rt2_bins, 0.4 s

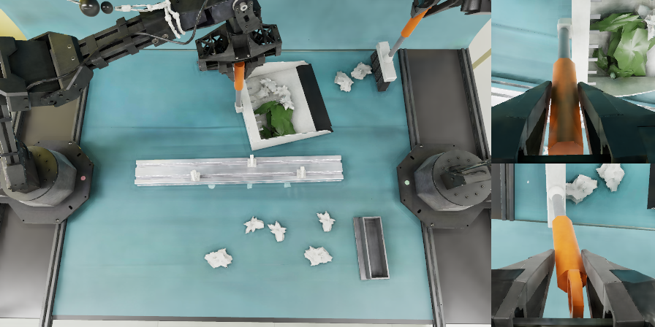R 307 -354 247, 0 9 -100, -12 99 9, 19. L 195 12 198, -1 1 -100, 25 -97 -2, 19. Camera -167 -14 786, 27 1 -96, 1 -100 -1

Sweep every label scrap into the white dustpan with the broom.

0 116 169 128 128 128 139 255 126 128 129 128 129 127 255
